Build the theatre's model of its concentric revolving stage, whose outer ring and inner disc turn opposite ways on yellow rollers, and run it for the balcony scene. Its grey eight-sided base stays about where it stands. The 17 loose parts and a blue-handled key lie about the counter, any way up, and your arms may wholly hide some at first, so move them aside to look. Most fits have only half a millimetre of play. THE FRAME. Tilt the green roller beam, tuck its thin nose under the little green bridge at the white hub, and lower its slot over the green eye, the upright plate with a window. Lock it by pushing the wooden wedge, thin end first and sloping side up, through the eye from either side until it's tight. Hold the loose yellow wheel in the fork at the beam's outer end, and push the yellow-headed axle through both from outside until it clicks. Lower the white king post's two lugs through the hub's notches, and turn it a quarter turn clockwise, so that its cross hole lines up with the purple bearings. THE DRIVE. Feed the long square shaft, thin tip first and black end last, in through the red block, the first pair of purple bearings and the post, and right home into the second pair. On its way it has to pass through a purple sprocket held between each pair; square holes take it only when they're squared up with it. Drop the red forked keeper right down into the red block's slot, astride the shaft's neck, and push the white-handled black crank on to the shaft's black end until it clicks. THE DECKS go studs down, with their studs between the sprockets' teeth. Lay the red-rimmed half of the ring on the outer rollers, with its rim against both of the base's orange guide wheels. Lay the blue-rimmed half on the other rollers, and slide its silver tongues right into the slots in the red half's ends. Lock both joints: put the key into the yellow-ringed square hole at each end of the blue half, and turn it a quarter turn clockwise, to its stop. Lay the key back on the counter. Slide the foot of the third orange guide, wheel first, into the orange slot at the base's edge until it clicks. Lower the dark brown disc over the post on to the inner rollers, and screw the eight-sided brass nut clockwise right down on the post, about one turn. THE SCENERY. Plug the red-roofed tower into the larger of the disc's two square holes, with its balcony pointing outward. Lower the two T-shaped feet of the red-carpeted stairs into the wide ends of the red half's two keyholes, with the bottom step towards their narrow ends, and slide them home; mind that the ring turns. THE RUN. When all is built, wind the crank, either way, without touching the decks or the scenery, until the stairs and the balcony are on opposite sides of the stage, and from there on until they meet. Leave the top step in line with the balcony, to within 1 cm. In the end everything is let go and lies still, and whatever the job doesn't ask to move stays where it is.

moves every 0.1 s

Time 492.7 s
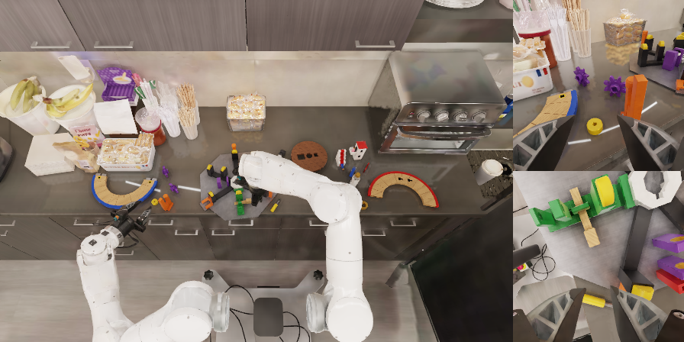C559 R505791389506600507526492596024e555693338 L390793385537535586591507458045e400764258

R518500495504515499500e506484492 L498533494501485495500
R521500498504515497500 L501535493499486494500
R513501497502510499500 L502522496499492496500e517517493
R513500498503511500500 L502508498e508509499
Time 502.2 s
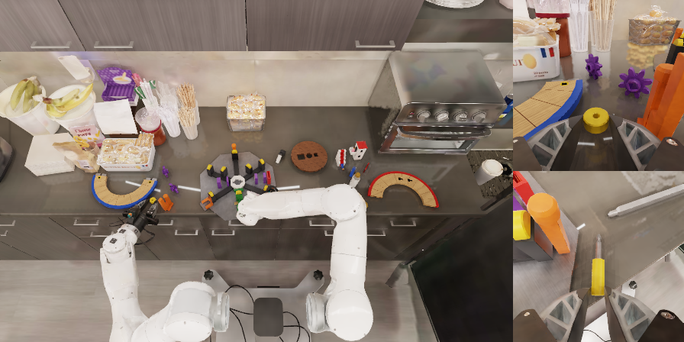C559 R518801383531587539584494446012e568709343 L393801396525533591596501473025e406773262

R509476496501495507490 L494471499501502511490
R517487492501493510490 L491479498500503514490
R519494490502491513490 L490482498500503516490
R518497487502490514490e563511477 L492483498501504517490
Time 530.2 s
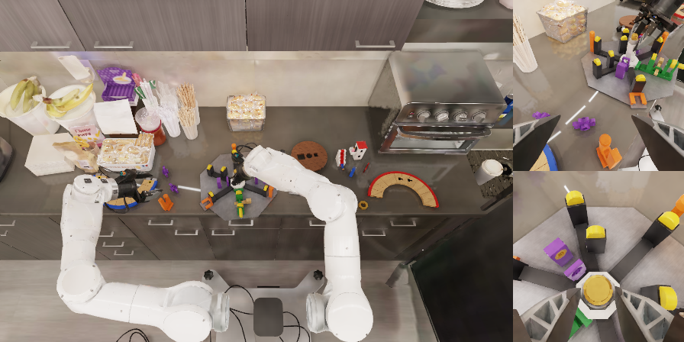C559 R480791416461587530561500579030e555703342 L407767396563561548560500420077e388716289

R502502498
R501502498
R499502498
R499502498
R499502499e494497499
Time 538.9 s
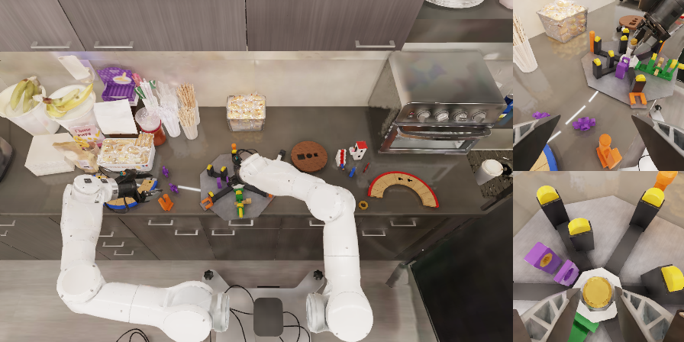C559 R480795416470587540580501559030e554705343 L407767396563561548560500420077e388716289

R500500500500516500490
R500500500500516500490e487495497
R500500500500516499490e485496497
R500500500501515498490
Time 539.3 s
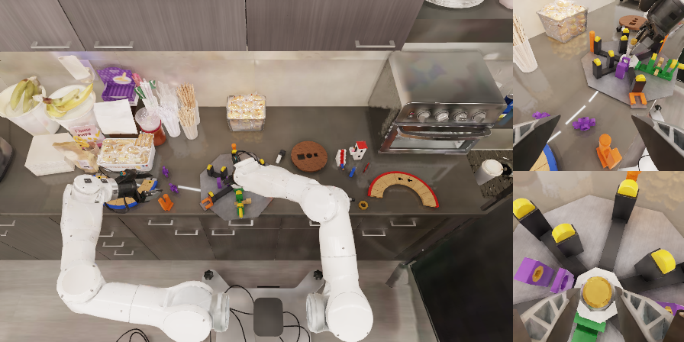C559 R480795416481587546593501538030e550704342 L407767396563561548560500420077e388716289

R500500500500516499490
R500500500500516500490
R500500500500513500490
R500500500500511500490e499514504
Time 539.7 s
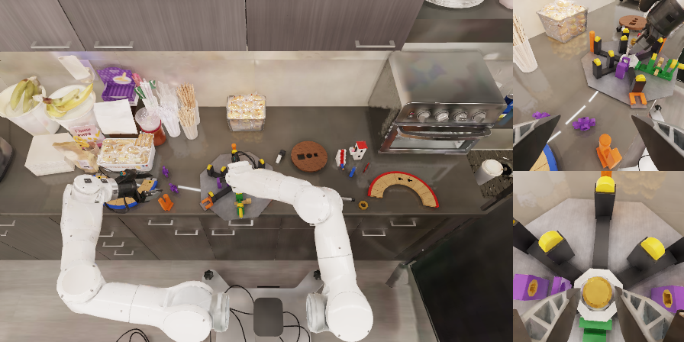C559 R480795416491587549598500517030e546706342 L407767396563561548560500420077e388716289

R500500500500509500490e501516505
R500500500500507501490
R500500500500504500490
hold
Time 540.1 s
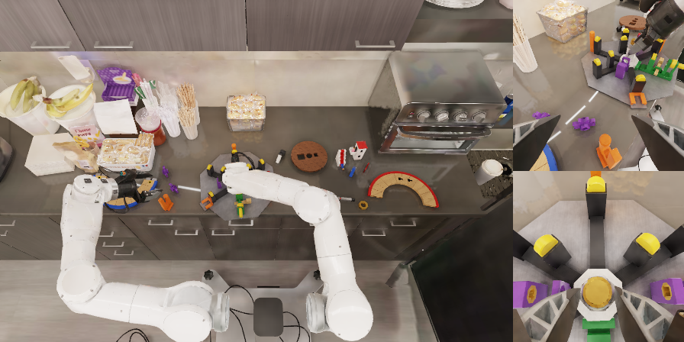C559 R480795416495587550600500510030e546710343 L407767396563561548560500420077e388716289

hold
hold
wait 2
R500500500500500500514
R500500500500500500511
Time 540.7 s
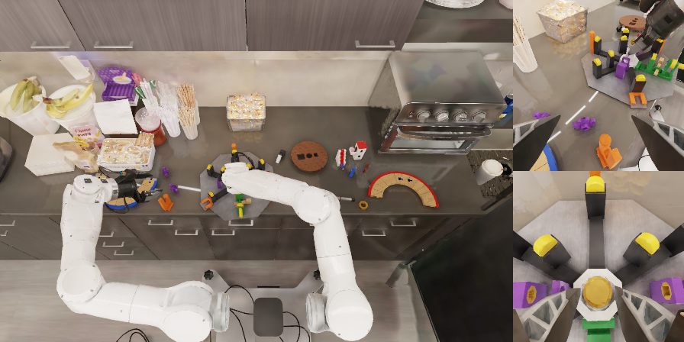C559 R481795416495587550600500509036e546710343 L407767396563561548560500420077e388716289

R500500500500500500508
hold
hold
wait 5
R500486495 L499504506496493501460
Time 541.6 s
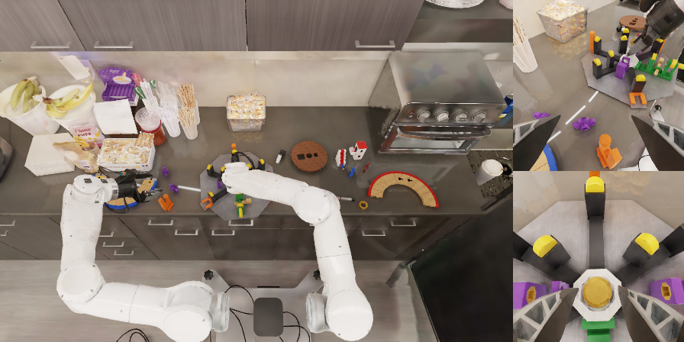C559 R481795416495587549600500509040e546709343 L407767396561562548562500422071e388716289

R501472490 L498508512491487503460
R505465491500498500500 L500509513490486503467
R509467491500496499500e524490500 L500508513491486503485
R520472494498493497500e531495501 L500508511492487502495
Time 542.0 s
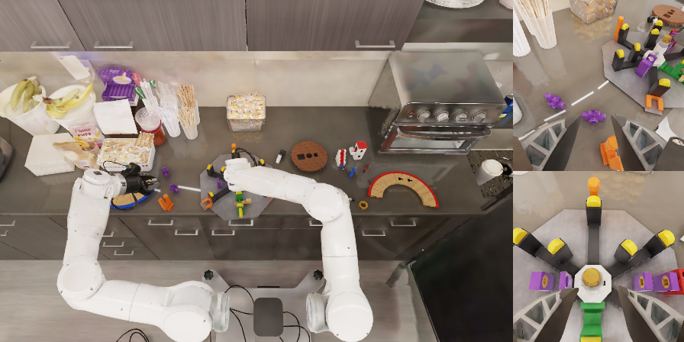C559 R483782412495588548599498514040e553703342 L405771402548572551578493438032e389713291

R526479495496490497500 L501507511493488502500
R527483499498492497500 L501505509494491502500
R527485498498491497500 L501505509495491502500
R531486497497488496500 L499507512494487502500
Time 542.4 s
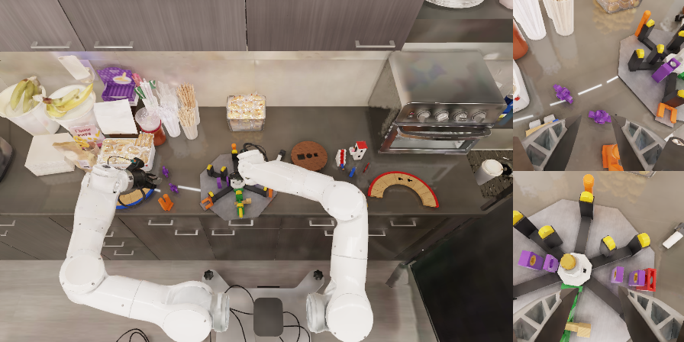C559 R494776409492590542595495530040e564699341 L405774406536578551588490453031e391710295

R527488500498491496500 L501506509495490501500
R529491499497492496500 L501506509496491501500
R533493496496489496500 L499509512495487502500
R529493500498492497500 L501506510496490502500
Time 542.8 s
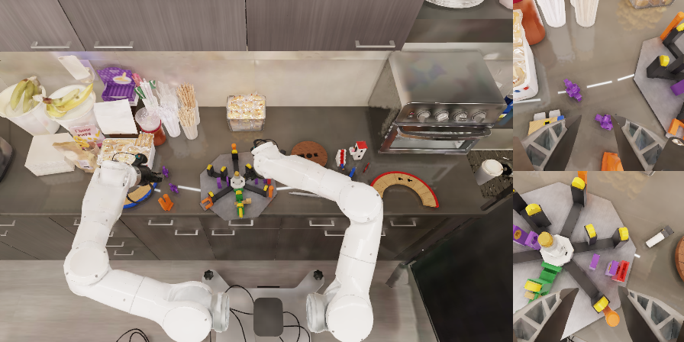C559 R506773408491593537589491544040e574697338 L404776411526582551595489469031e392708299

R528495499498491498500 L501506509496491502500
R532495496497488497500 L498508511496488502500
R531495498498492498500e519491489 L499506510497490502500
R529497497498491498500e513481485 L499506509497490502500e510488514
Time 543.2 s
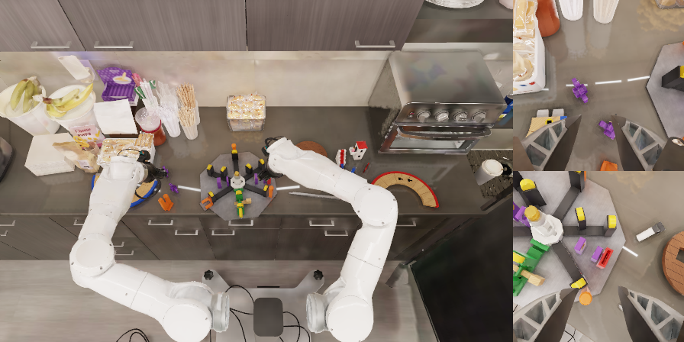C559 R517771406488594531581491558040e583695334 L404779415516585550598491485031e395707304

R537498497498489496500 L499506511497488502500e512486517
R537499498497491497500 L498505510497489502500
R536500497497491497500e508484486 L498507509497489502500
R538500498498490497500 L498507510498487502500
